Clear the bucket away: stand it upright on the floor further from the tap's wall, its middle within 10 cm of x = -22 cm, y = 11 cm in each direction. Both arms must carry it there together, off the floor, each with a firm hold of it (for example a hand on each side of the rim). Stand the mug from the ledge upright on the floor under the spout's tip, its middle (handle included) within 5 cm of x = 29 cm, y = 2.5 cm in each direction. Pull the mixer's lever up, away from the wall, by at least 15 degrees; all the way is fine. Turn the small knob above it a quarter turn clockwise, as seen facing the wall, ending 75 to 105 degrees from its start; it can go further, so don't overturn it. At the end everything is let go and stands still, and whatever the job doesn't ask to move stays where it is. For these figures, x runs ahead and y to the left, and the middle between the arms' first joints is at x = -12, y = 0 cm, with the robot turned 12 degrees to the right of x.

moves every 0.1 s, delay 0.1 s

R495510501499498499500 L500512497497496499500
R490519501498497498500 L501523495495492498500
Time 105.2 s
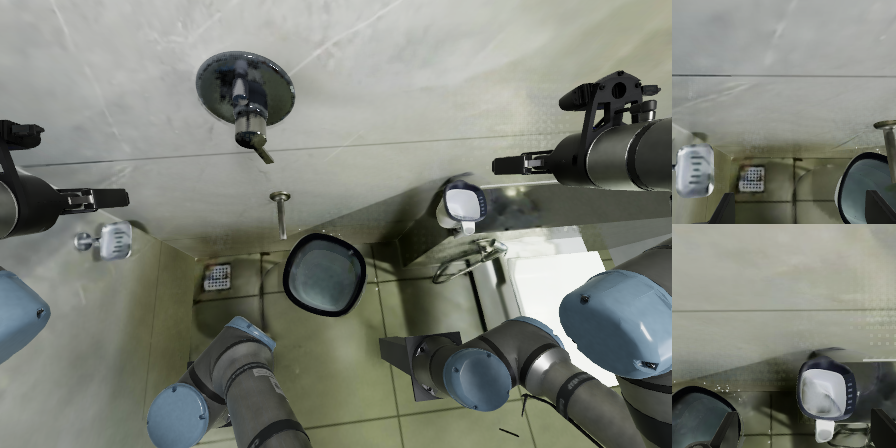C570 R590610320497588548599498510087 L408614301497589545599498511088

R481538502496494497500 L504544490490486497500
R474553503494491496500 L507561487487481496500
R468570503492489496493 L512578483484477495494
R465582503491487495493 L517589480482474494494
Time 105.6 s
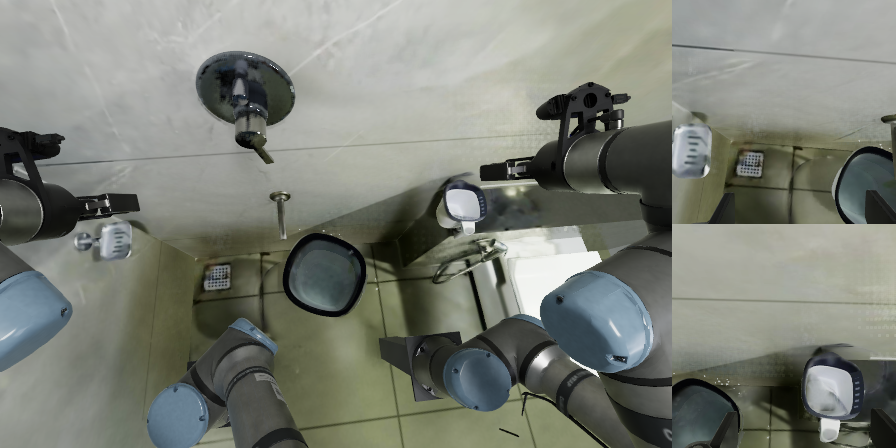C570 R586617320497589545599496514087 L409623299495592538598497521088

R464591502491486496490 L523596478481473494491
R464596501491486496490 L528599477481473495490
R466599500492486497491 L533599477482474495493
R468601500492487497495 L536599477483475496494
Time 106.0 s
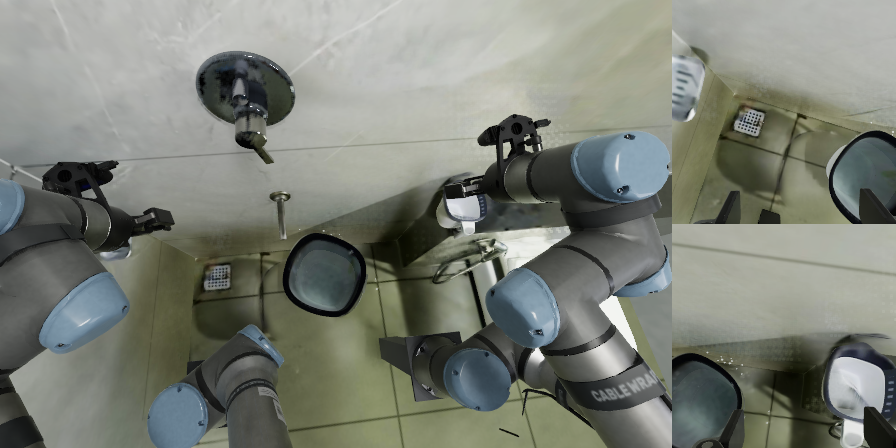C570 R578638321496592538597494525080 L414645294493597522591497542080

R470603499493487498493 L540598478484476496494
R471604499493488499495 L543597479485477496495
R473604498494488500493 L545597480486479497495
R474605498494488501494 L547596481487480497495
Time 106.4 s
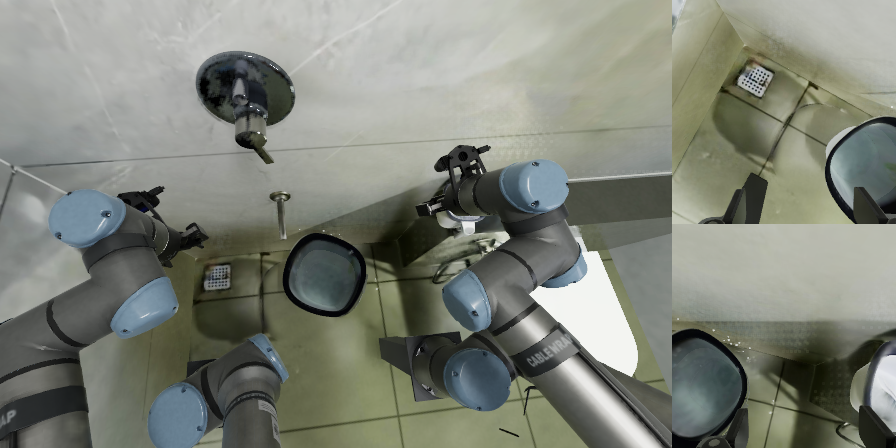C570 R570662322493595532593494536075 L423668289494600507580501560074

R476605498495488501493 L549595481488482497494
R477605497495488502495 L550595482489483498495
R478605497496489502493 L551595483490484498494
R478605497496489503495 L552594483490485498494
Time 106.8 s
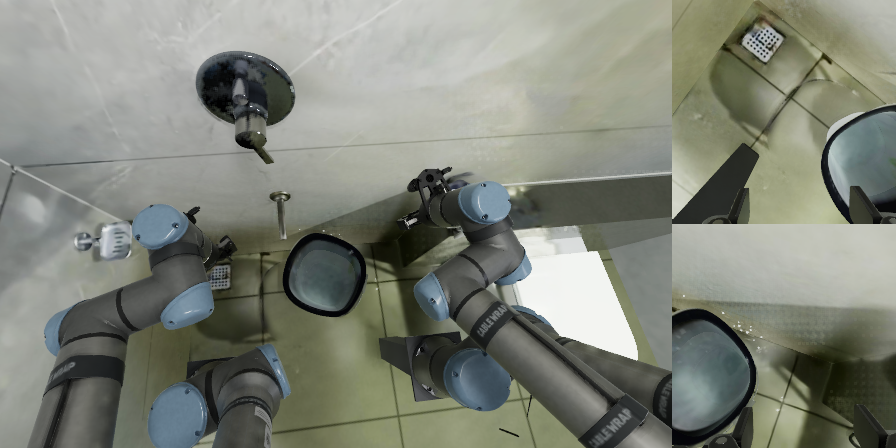C570 R564687322490596527589497545069 L435691285496600496570506571069

R479605497497489504493 L552594484491486498495
R479606497497489504494 L553594484492488499495
R480606497498489505493 L553594485493489499495
R481606497499489505495 L552595485494490499495
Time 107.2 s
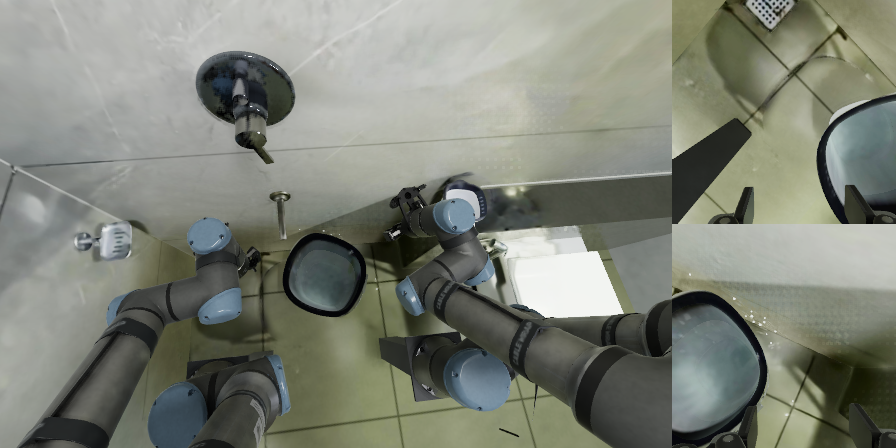C570 R558713322485596523585501553064 L447714281499599488561510579064

R481606498500489506500 L551595486496491500500
R481605498500489507500 L551596486497493500500
R480605499501489509500 L549596487498494500500
R479605500502489510500 L548597487499496501500
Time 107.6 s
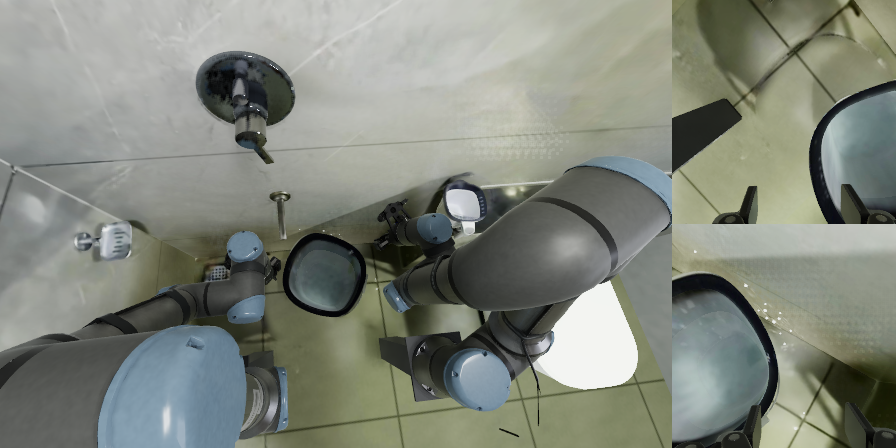C570 R553738322478595521579505561059 L459737279500599484555513582060

R478605501504489511500 L544599487501498501500
R477604502505488512500 L542600489503500502500
R476597503507488514500 L535596489505503502500
R476590505508488515500 L530591490507505503500
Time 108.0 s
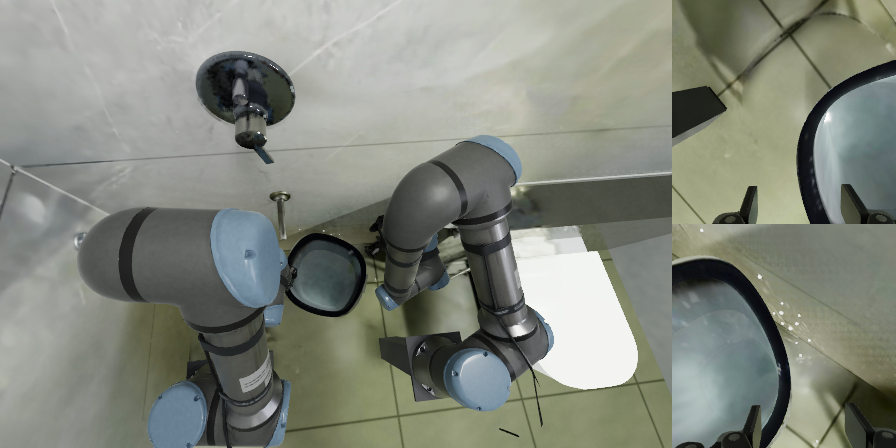C570 R547763323468592521573510568059 L470760276499599484553514584060

R478574505509489514500 L521577492508507503500
R480560506510490514500 L514565493509508503500
R486541504507493510500 L508545495507506502500
R491525502505496507500 L504529497505504502500
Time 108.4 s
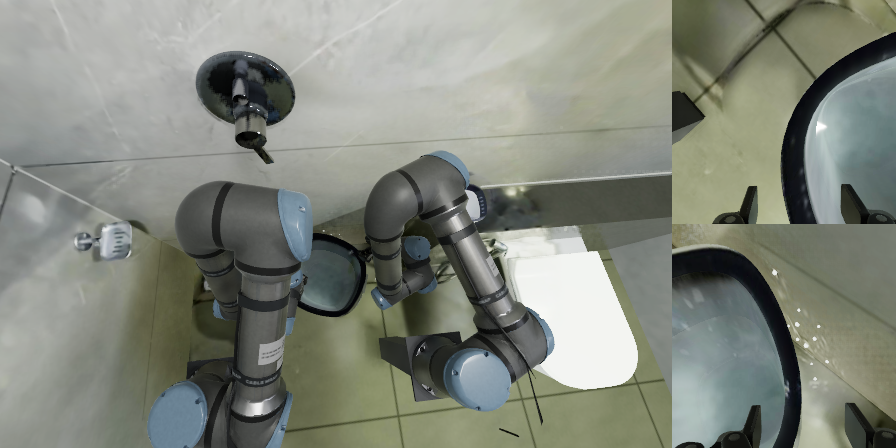C570 R542781324455586523565513575059 L475779274496599490557510582060

R495514501503498504500 L502516498503502501500
R498507500 L501508499
R499503500 L500504500
hold
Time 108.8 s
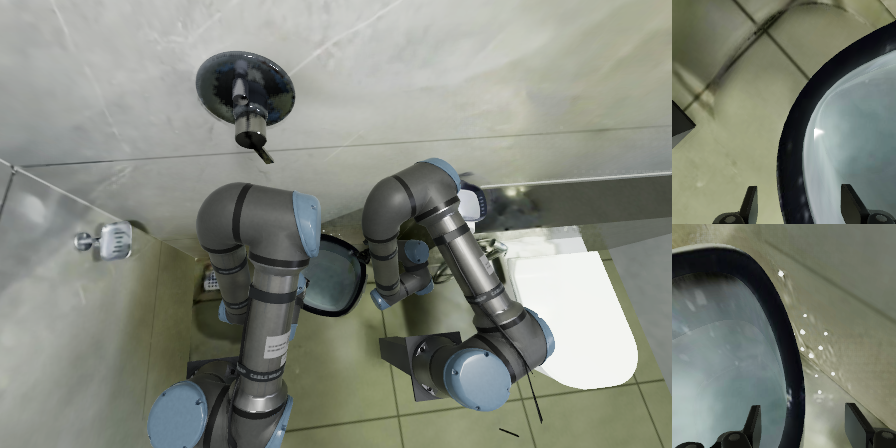C570 R540786325450583525562514577059 L476785274495600494559508580060

hold
hold
hold
hold
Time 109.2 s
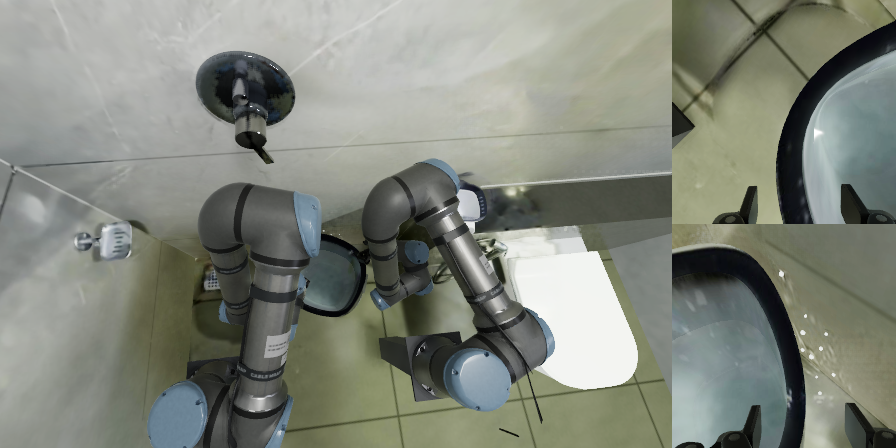C570 R540786325450583525562514577059 L476785274495600494559508580060

hold
R497505501 L500506499
R493511502 L499512497
R486521503 L498523495
R480529504 L496533494
R478534506 L496538494
R477535507 L496541494
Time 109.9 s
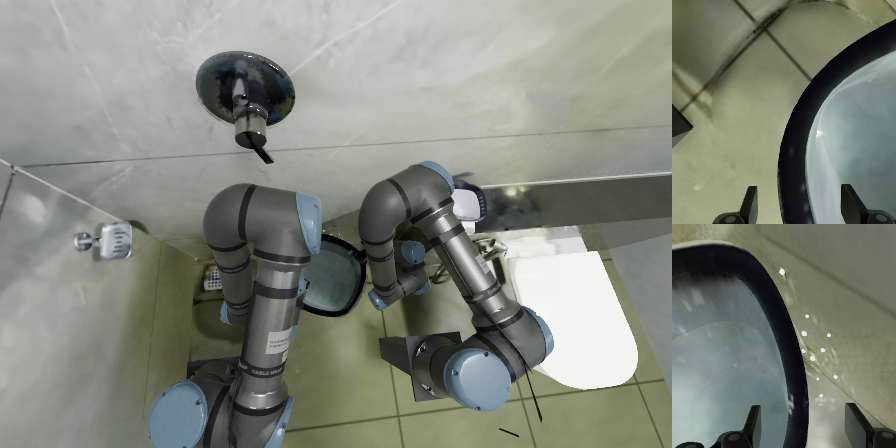C570 R537790326450583525562514577059 L476790273495600494559508580060

R479533507 L497538495
R482529506 L497534496
R486524505 L498527497
R489519504 L498522498
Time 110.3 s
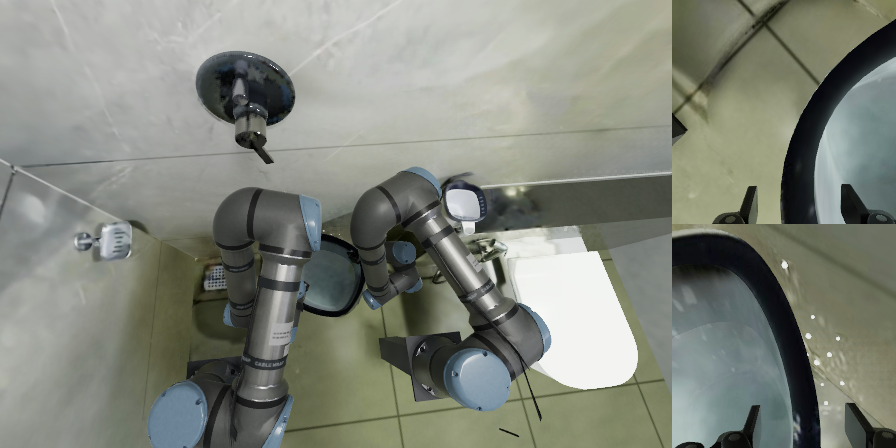C570 R532798327450583525562514577059 L475799271495600494559508580060

R492513503500500499493 L499515499500500500493
R495509502500500499493 L499510500500500500493
R497505501500500500483 L499505500500500500482
R498503500500500500483 L499503500500500500483
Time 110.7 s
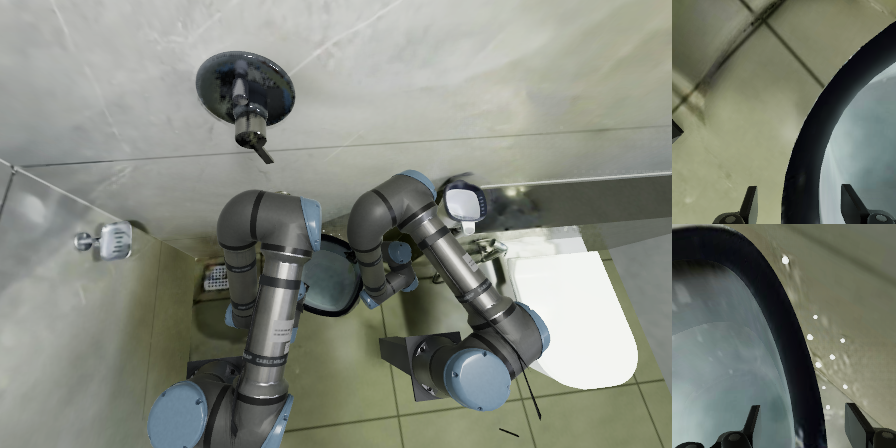C570 R530801328450583526562513577058 L475803271495600494559508580057

R499502500499500500475 L499501500500500500478
R499501500499500500479 L499501500500500500479
R499501500499500500469 L500500500500500500474
R500500500500500500475 L500500500500500500475
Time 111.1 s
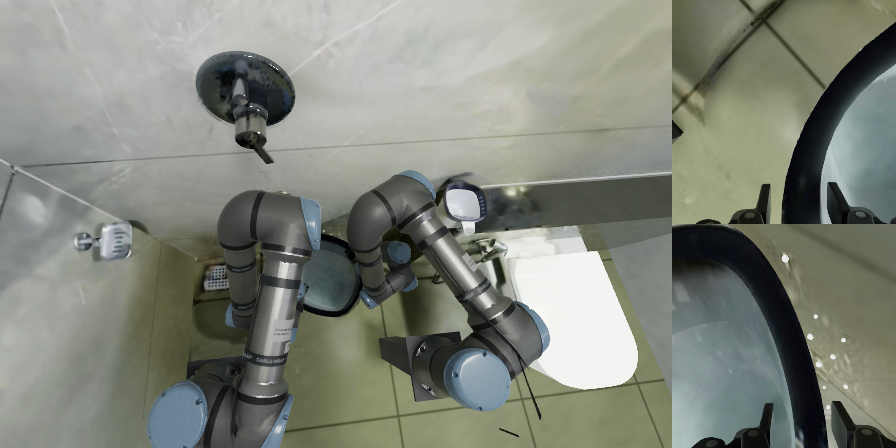C570 R530802328450583525562513577040 L475803271495600494559508580038

R500499500500500500463 L500500500500500500468
R500499501500500500469 L500500500500500500469
R500499501500500500475 L500500499500500500473
R500499501501500500482 L500500499500500500473
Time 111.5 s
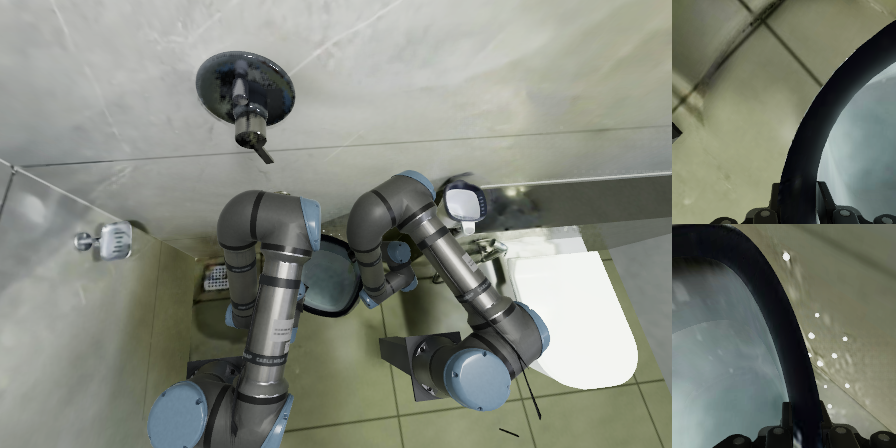C570 R530802328450583525562514577018 L475803271495600494559508580028

R500499501501500500482 L500500499500500500473
R500499501501500500482
R500496501 L500496499
R500492500 L500492499
R500485500500499500490 L503484496500499500490
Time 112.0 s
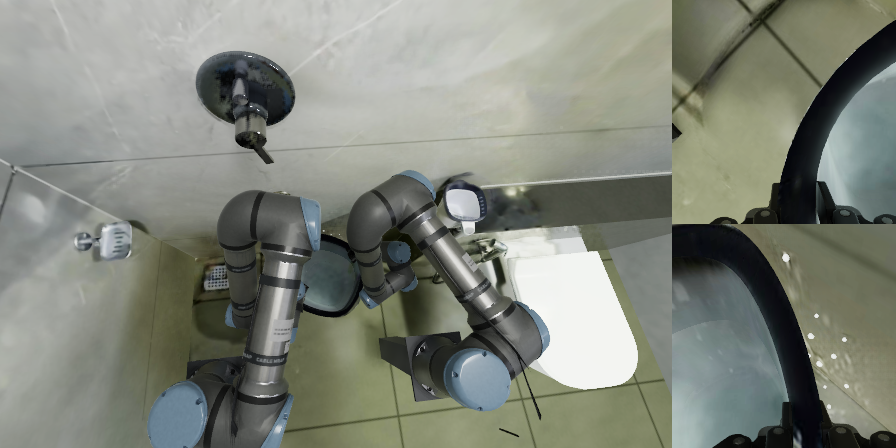C570 R530802328451583525562514577018 L475803271495600494559507580028

R500478501500497500490 L506476495500497500490
R500475501500493500490 L514473488500494500490
R500474500500490500490 L522471482499490500490
R500476499500486500490 L532474473500486500490
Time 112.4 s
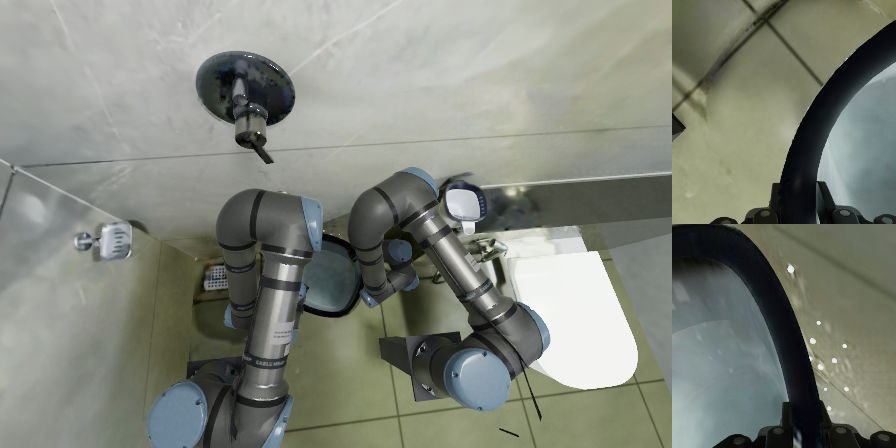C570 R530797328450583524560513579018 L476799270495600494557507582028

R500479497500482500490 L539477467500482500490
R498484494500479500490 L547483460500479500490
R496488491500476500490 L552487455500476500490
R493493485500474500490 L555491450500474500490
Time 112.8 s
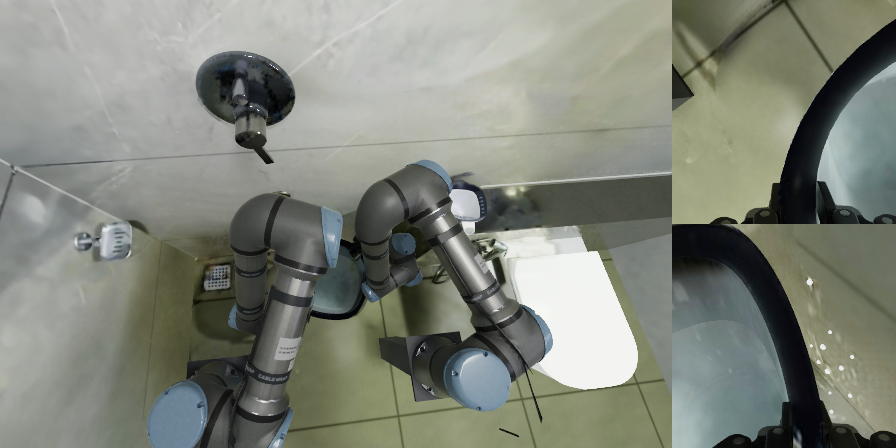C570 R529792328447583517549513586018 L484794263496600493545508589028

R491496480500473500490 L558494447500473500490
R488498473500472500490 L558496444500472500490
R485499468499472500490 L558498442500472500490
R482499461499472500490 L556499439500472500490
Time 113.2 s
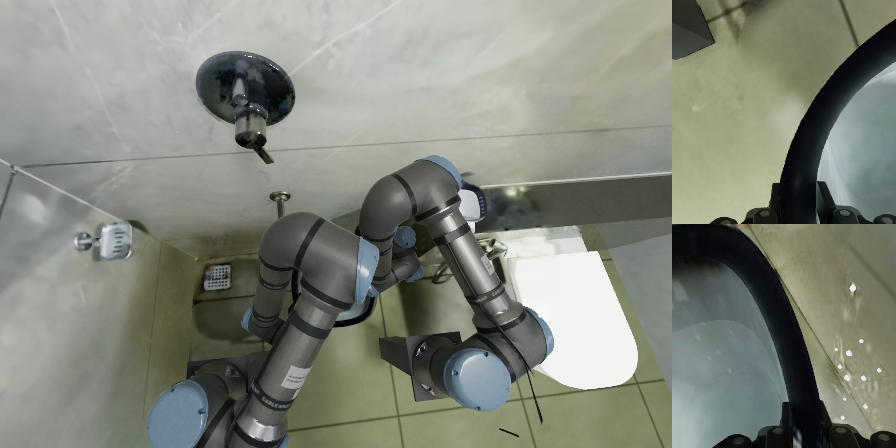C570 R527791323445583505528513595018 L498792250497600493525508597028

R478499455499472500490 L554499436500472500490
R474499447500472500490 L550499433500472500490
R471500440500472501490 L546499431500473499490
R468500434500474501490 L540499429500474499490
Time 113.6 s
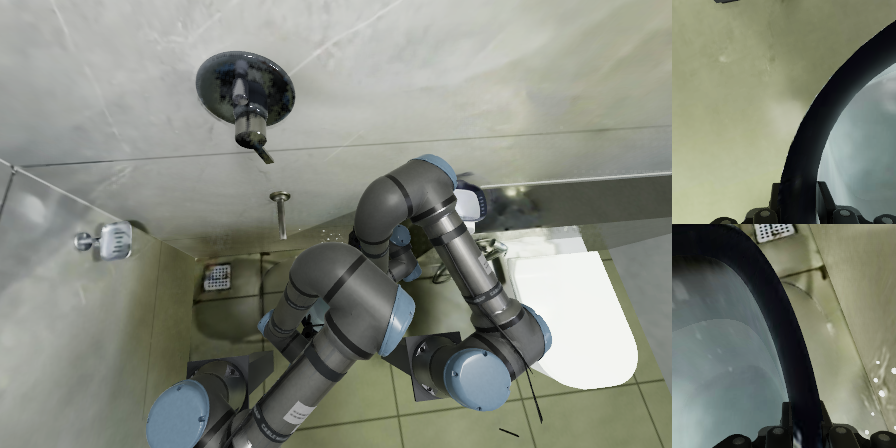C570 R522791313445583492506513599018 L510792235499600492502508600028

R466500429500475500490 L535499428500475499490
R466501426499477500490 L529499428500477499490
R465500424500479500490 L524498429500479499490
R465500424499481500490 L518498430500481499490
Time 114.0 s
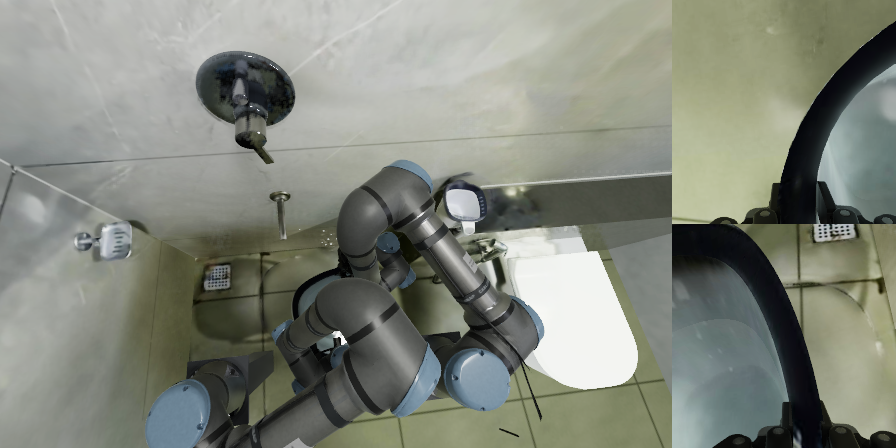C570 R514791297448583481485513598018 L519792218500600493481507598028

R465500424500483500490 L513498431500483499490
R465501424500485500490 L507498432500485499490
R465501424500486500490 L503499432500486499490
R465501424500487500490 L499499433500487499490
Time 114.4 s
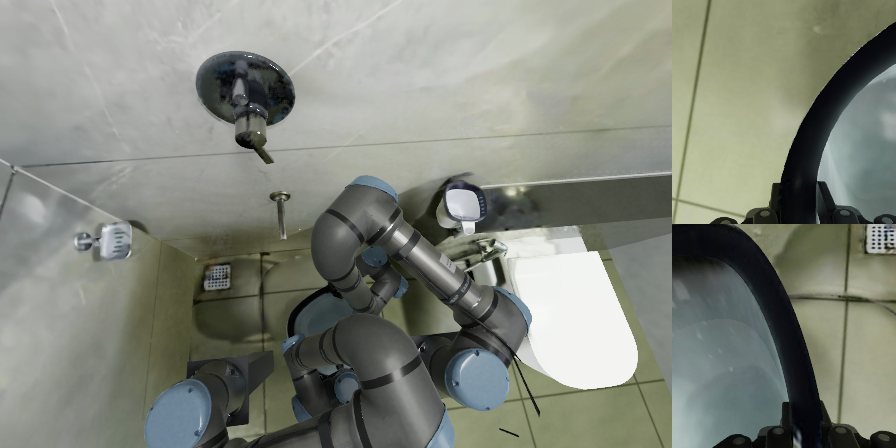C570 R505790279451583473471513595018 L521792202501600493466507594028

R465501424499488500490 L496499433500488500490
R465501425499490500490 L492499434500490500490
R465501427499491500490 L490499435500491500490
R467502430500492500490 L488501438499492499490
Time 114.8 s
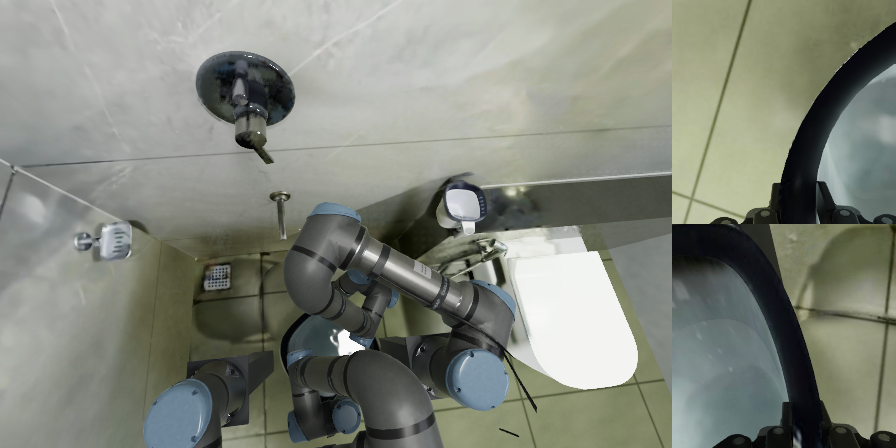C570 R496790261454583468461513591018 L520792186502600493457507590028

R469504434500493500490 L487502440499493499490
R472508440500494500490 L487507446499494499490
R474512445500495500490 L487510451500495499490
R480518458500496500490 L489517462500496499490
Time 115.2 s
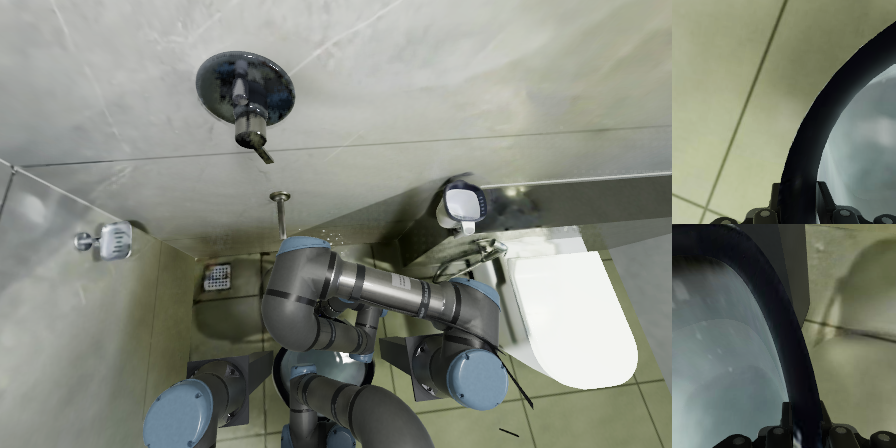C570 R488791246456583466456513589018 L517793172503600493452507587028

R486524469 L492522472
R492526480 L495524483
R496527488 L498525490
R499524494 L500522495
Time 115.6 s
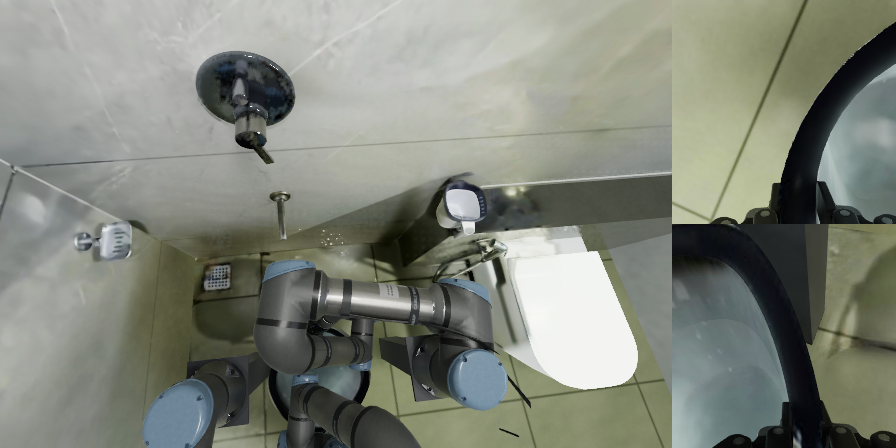C570 R484795238457583465453513588018 L515797165503600493450507586028

R500521496 L501519497
R501515498 L501513499
R501510498 L501508499
R501506499 L501504499
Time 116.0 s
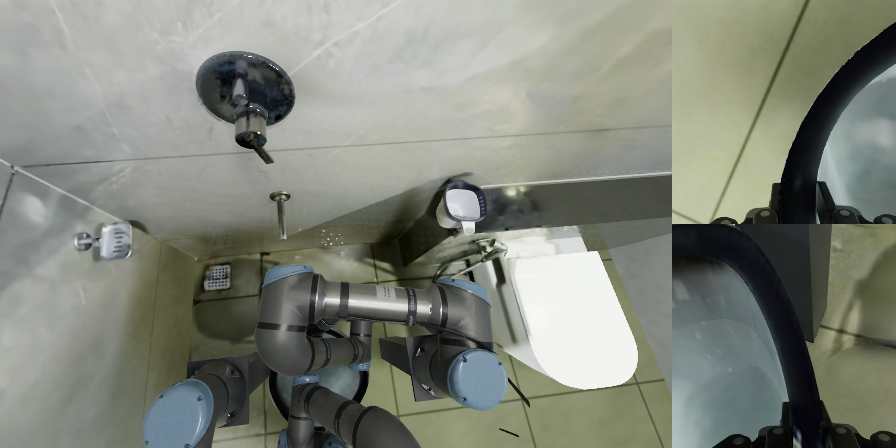C570 R484801236457583465453513587018 L514802164503600493449507586028

R501504499 L501502499
R501502499
R502502499
R502501499
R502501499
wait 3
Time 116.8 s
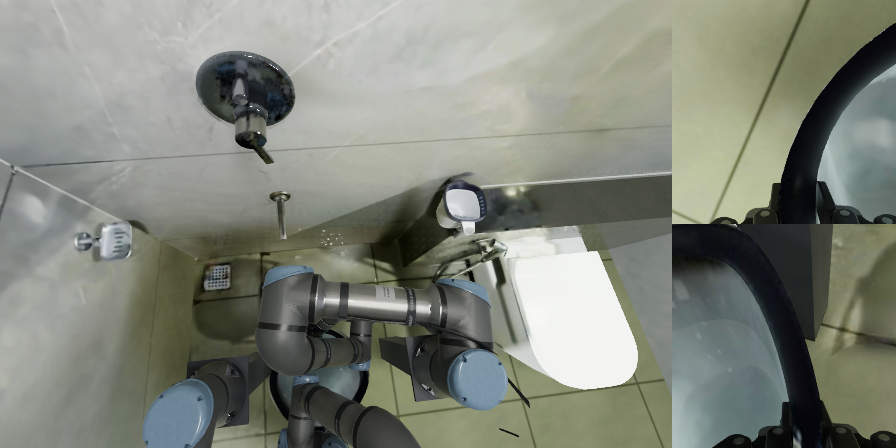C570 R484802236457583465453513587018 L515803163504600493449508586028

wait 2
R500500500500500500534 L500500501500500501526
R500499500500500500534 L500499501500500501526
R500500500500500500534 L500500501500500501526
R499500500500500500534 L500500501500500500526
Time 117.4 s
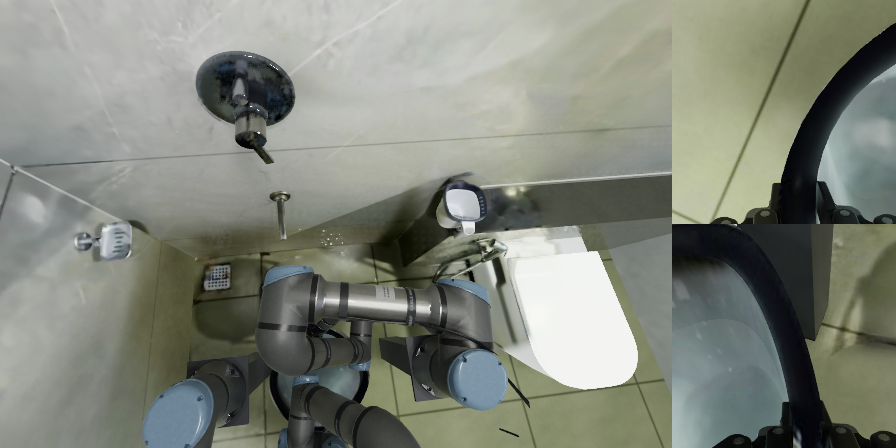C570 R484802236457583464453513587019 L514803163503600493449508586030

R499490500500500500532 L501490501500500500520
R499480500500500500516 L501480501
R499464500498501500500 L500464500499502500500
R499451500497502499500 L499452500498504501500
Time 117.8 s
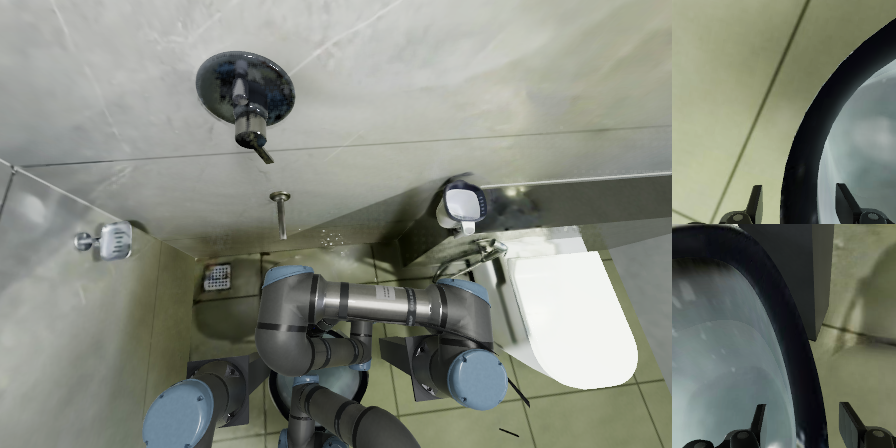C570 R484800236457583464453513587052 L515801163503600493449508586053

R504444504486508496500 L498445506492518503500
R509440509476514493500 L496441512486532505500
R519431517470520489500 L493433527485543506500
R528423525467524485500 L490425540484550506500
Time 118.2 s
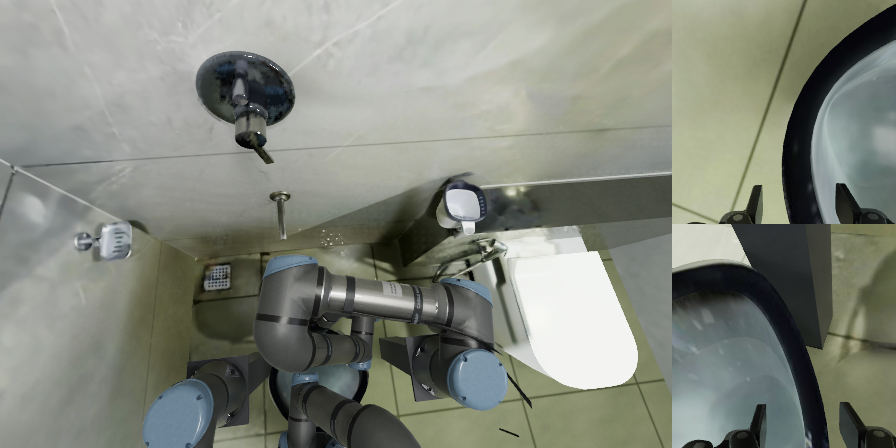C570 R485788237458581459458523588053 L514789165500599488460511591053

R536418532470525483500 L488419551488550504495
R541416536474524482500 L486415558491547503495
R545417538479523483505 L484413563495542501494
R547419539484521483505 L483413566498538500490
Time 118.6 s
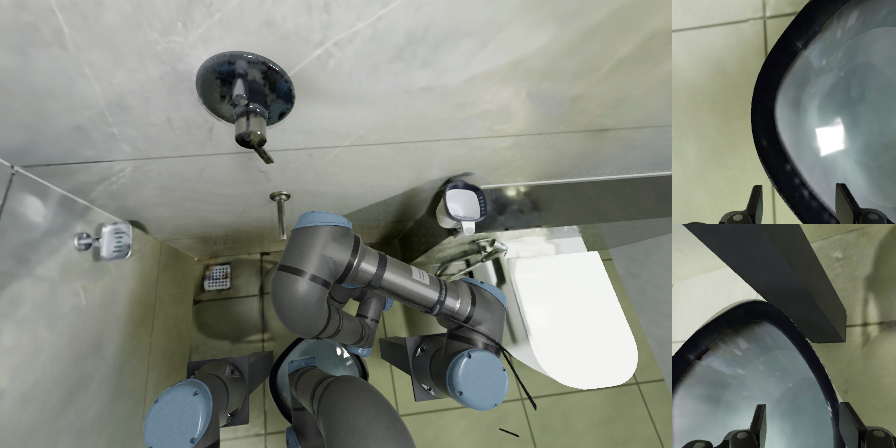C570 R492770244459574447480549585053 L513770176489597480499520598051

R549422539488520483506 L482413568501534499500
R550424539490519483506 L482414569504531499500
R552427538493518484505 L481415569506528498500
R553429538495518484500 L481415569507526498500
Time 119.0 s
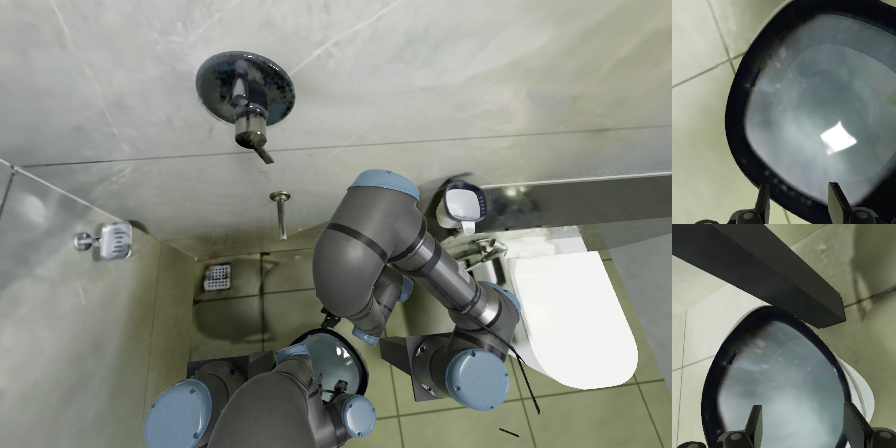C570 R503751253460574446502560580058 L509749192484597484527520594044

R554432537497518484500 L481415570509524498500
R554434537498517484500 L481415570510523498500
R554436537500517485500 L481415571511521499500
R555438536501518485500 L481415571512520499500
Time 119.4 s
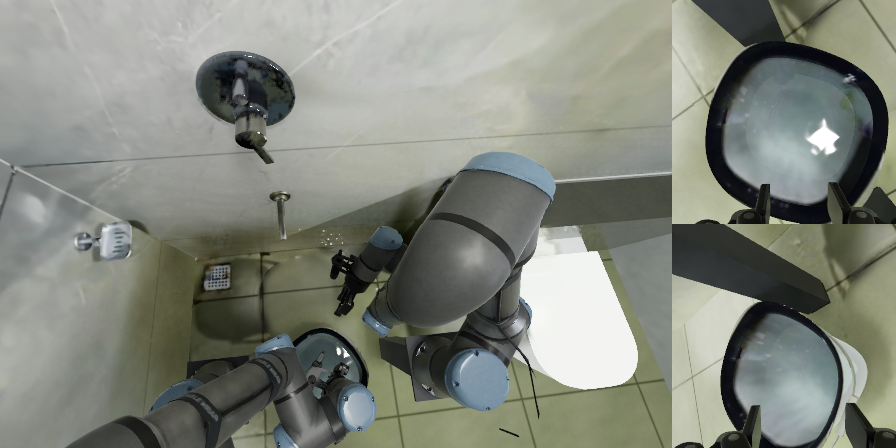C570 R516734262463577449522561576060 L506729209484599494547513588043

R555440536502518485500 L482415571513519499500
R556441536503518485500 L482415571514519499500
R556443536504518485500 L482415571515518500500
R556444536505518486500 L481414571516517500500
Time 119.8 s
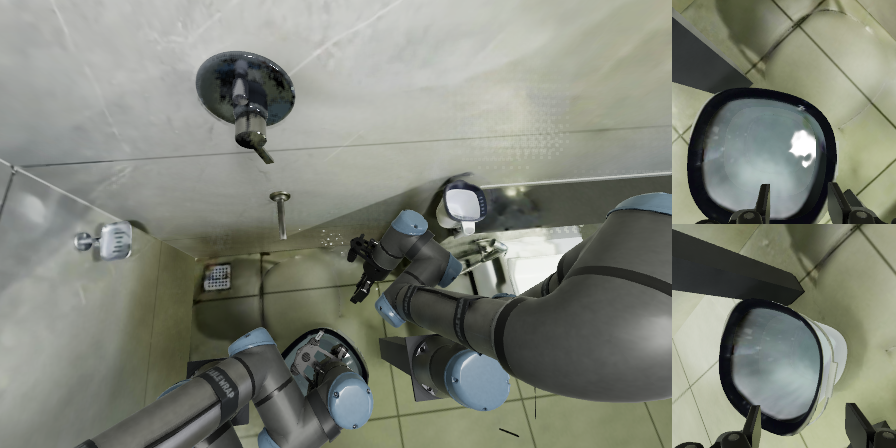C570 R528720271465582455540556572060 L502709227485599507561503580043

R557446536506519486505 L481414571517516500500
R558448536507520486505 L480413571518516501500
R559450535508520487505 L480413571520515501500
R560451535509521487505 L480413570521515502500
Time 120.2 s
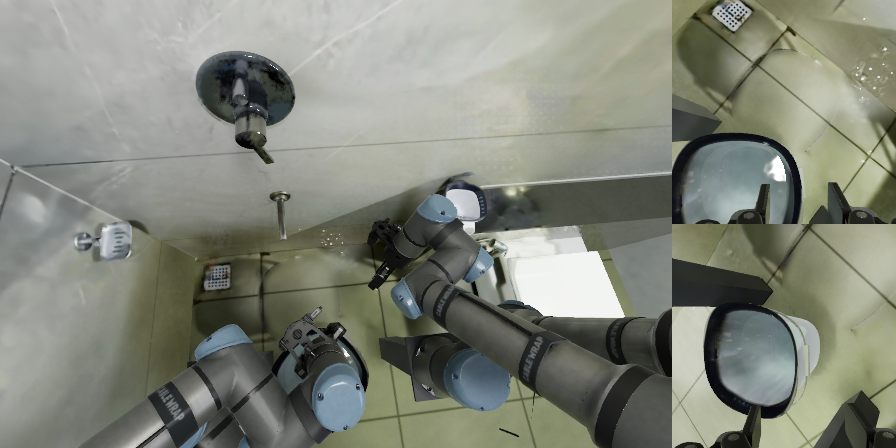C570 R542707280469588464557547567061 L498688244488597523571493570043

R560453535510521487500 L480413570522514503500
R561454535511522487500 L480412570523514504500
R562456535512523487500 L479412570524513505500
R564458534512524488500 L479411570526513505500
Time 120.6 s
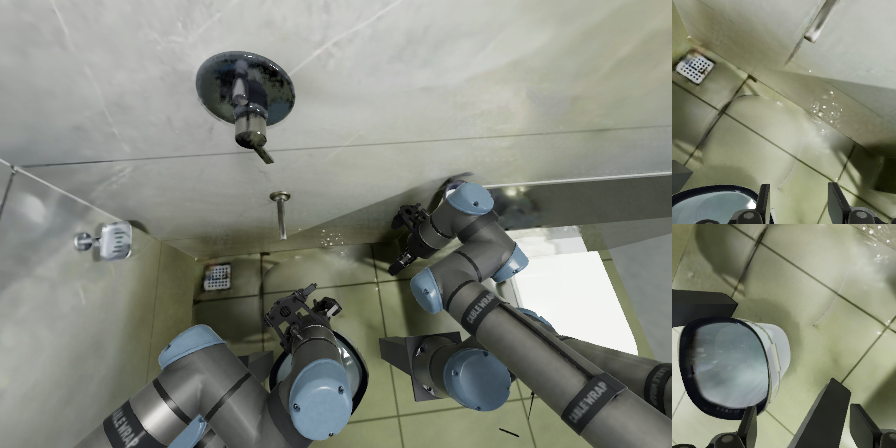C570 R556696289474594476573535559065 L494668261490591541579482558043

R566460534513525488500 L478411569528513506500
R567462533514526488500 L478410568529512507500
R569464533516528489500 L477409567532512509500
R571466532517529489500 L476408567533511511500
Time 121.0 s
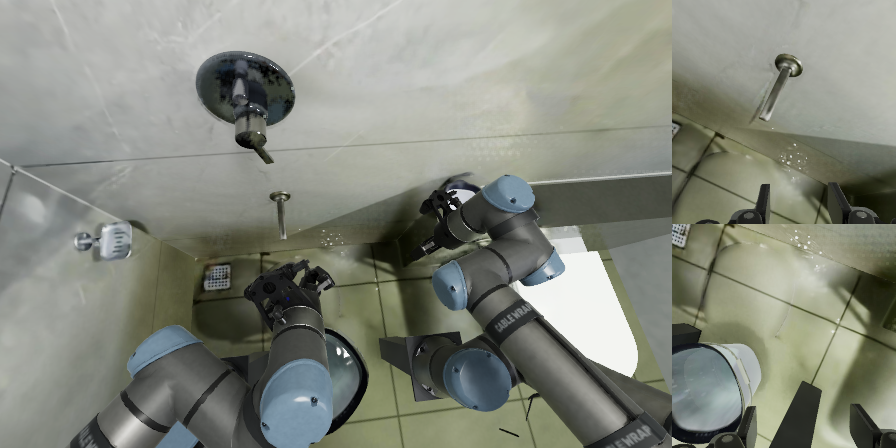C570 R571687297480598491586522546065 L489647278492579561586474544043

R574470531519531490500 L475407565537511514500
R577472531521533490500 L474406564539510516500
R575477528521533491500 L474413557539509518500
R572482524521532492500 L475421551538507519500
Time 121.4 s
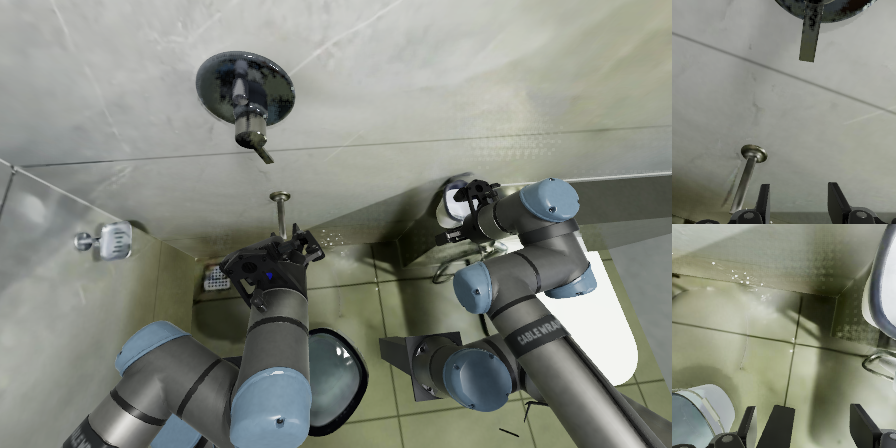C570 R588679305489599510597508525065 L484624294492556582592472527043

R562487518518528494500 L478435540533505517500
R552491514516524496500 L481447530529503515500
R536494509511517497500 L487465519520502511500
R523497505507511498500 L492479511513501507500
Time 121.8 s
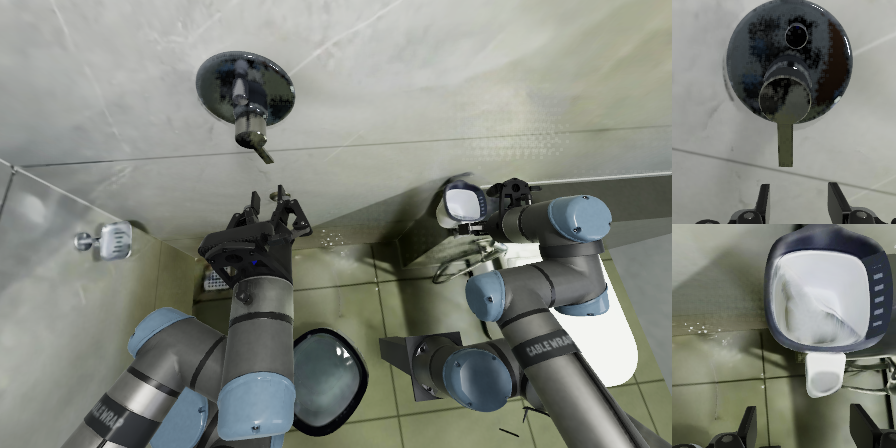C570 R604676310499597526600501502065 L478607305491529595597479516043

R513498502504506499500 L496490506507501504500
R507499501502503499500 L498496503503500502500
R504499500 L499499502
R502499500
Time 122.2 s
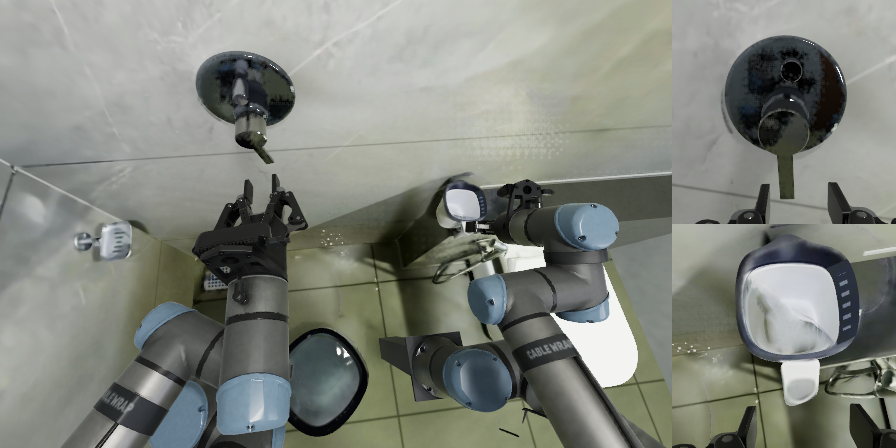C570 R608675311502595530600500495065 L477603307491521597598482513043

hold
hold
hold
hold
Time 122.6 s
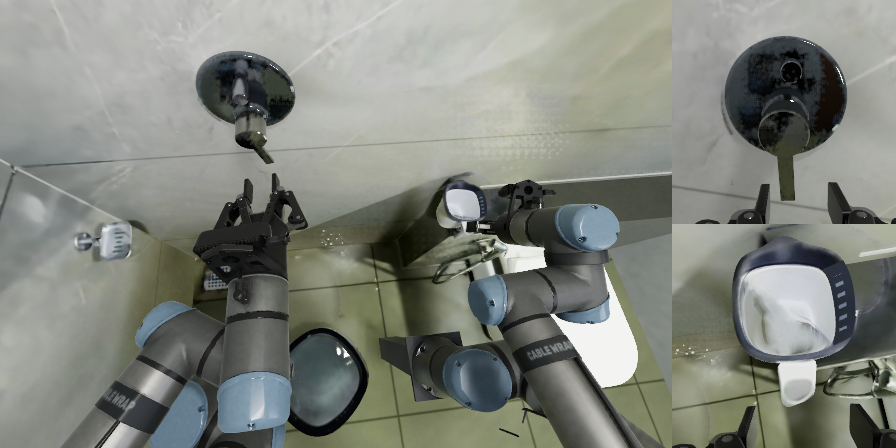C570 R608675311503595531600499494065 L477603307490521597598483513043

hold
R499506501
R500511503
R500521506
R500529508
R501535510
R501539511500501501500
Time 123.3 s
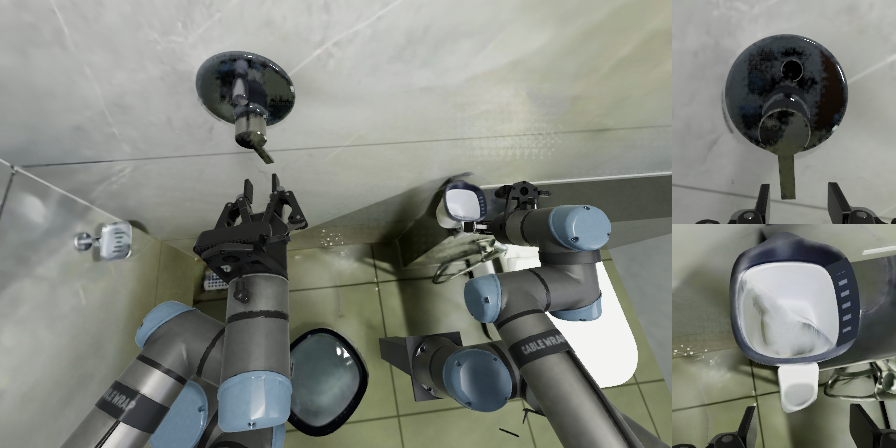C570 R608679312502595531600499494065 L477603307490521597598483514043

R501538511
R501536510
R501531509
R500527508
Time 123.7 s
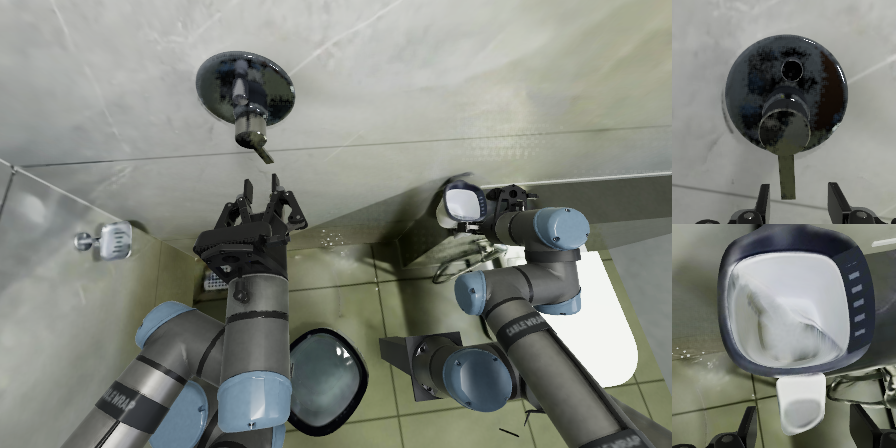C570 R608688314502595531600500494065 L477603307490521597598483514043

R500522506
R500518505
R500513503
R500508502
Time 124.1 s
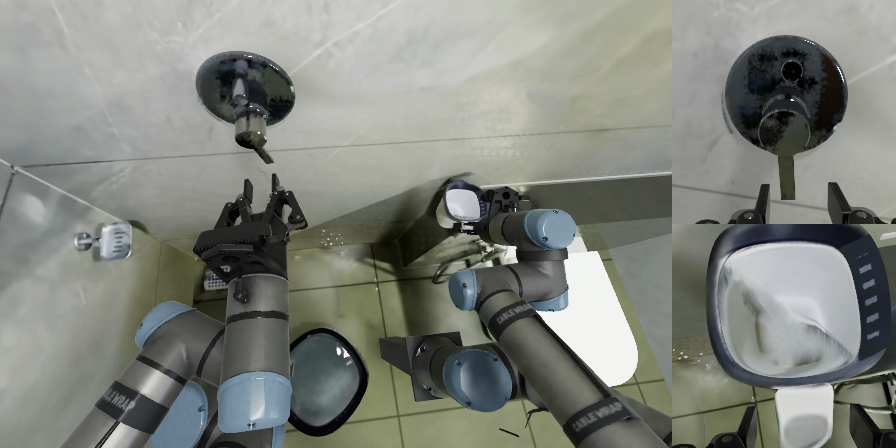C570 R608694316502595531600500493065 L477603307490521597598483514043

R500505501500500500491
R500502501500500500491
R500501501500500500479
R500501500500500500479
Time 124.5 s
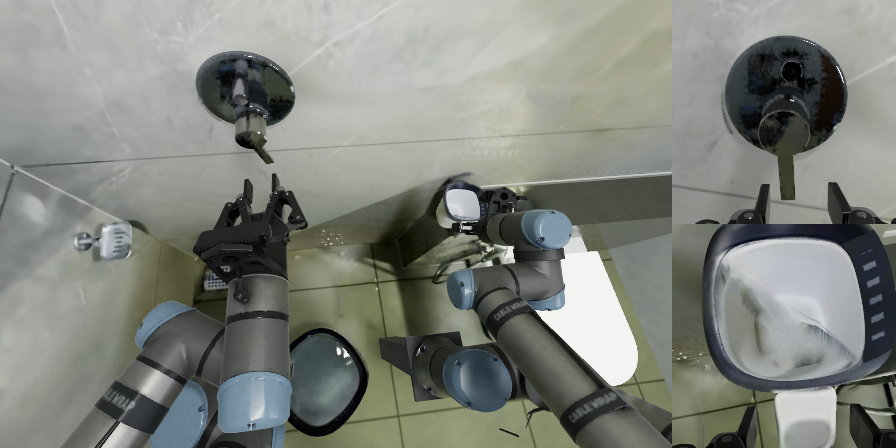C570 R608695316502595531600500493063 L477603307490521597598483513043

R500501500500500500460
R500500500500500500460
R500500500500500500460
R500500500500500500460
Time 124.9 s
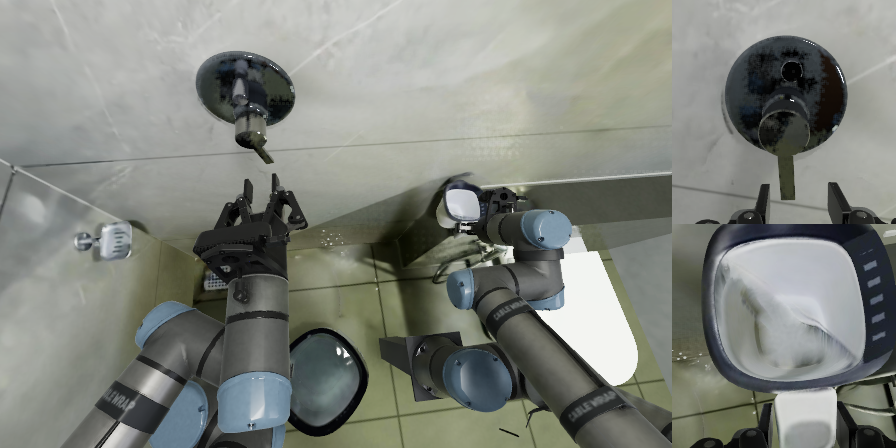C570 R608695317502595531600500493041 L477603307490521597598483513043

R500500500500500500462
R500500500500500500462
R500494500500500500462
R500489500
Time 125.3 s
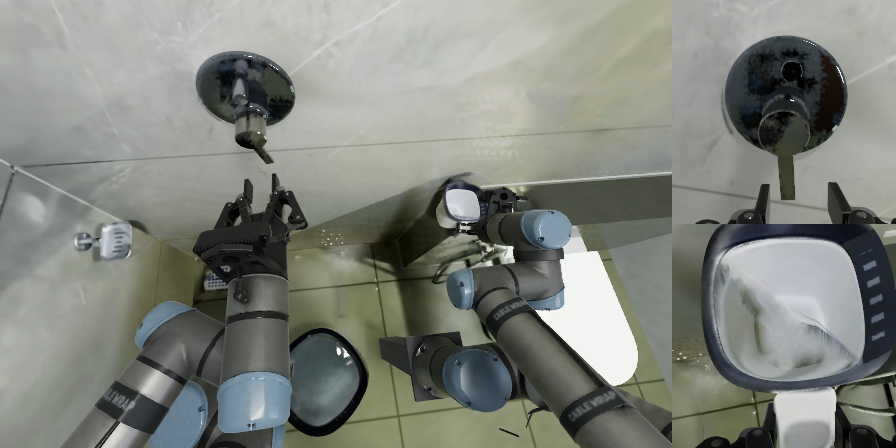C570 R608695317502595531600500493038 L477603307490521597598483513043

R493479498
R485471497
R465480493497489501490
R448491490494479502490
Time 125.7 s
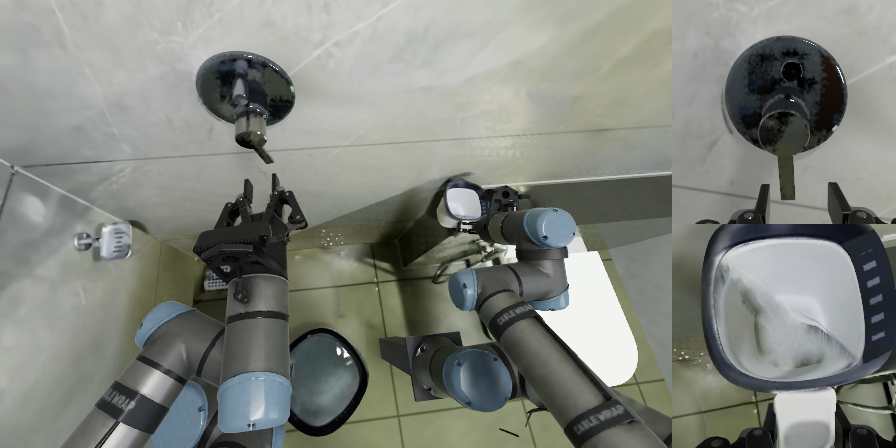C570 R607692316502595531600500494038 L477603307490521597598483513043

R433514488491467504490
R423533488489458505490
R419550490489456506490
R418563490490457506490
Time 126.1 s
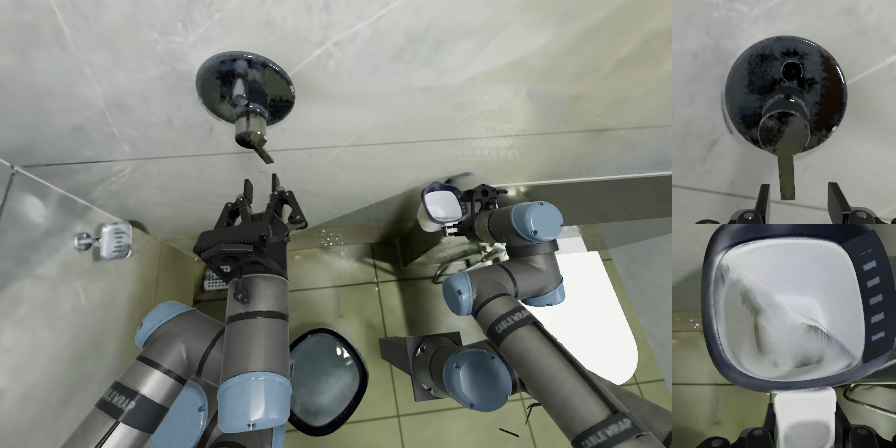C570 R593693314493597524599503517038 L477603307490521597598483513043

R419571492492460507490
R421576492494463507490
R423579493495466506490
R425581493496469506490
